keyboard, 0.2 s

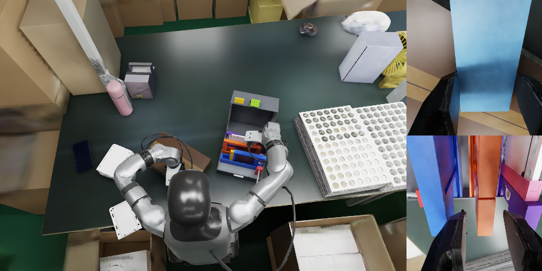R 242 984 462, 2 100 4, 25 -4 97, 33. L -143 1033 372, 0 100 -3, -100 0 6, 48. Camera 1120, -2 88 47, 100 2 0

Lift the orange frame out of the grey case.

R> f4 s1 L> d1 f1 s1 x11
